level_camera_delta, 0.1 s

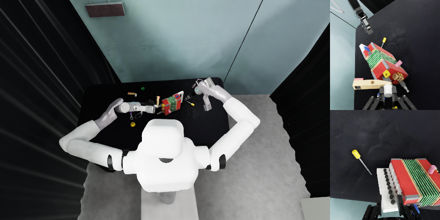R 173 1105 713, -36 91 23, -78 -15 -60, 29. L -69 1057 613, 70 61 39, -4 57 -82, 15. Camera 1278, 0 88 48, 100 0 0

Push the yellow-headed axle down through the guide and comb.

R522521508499496494501 L491517493494496494485
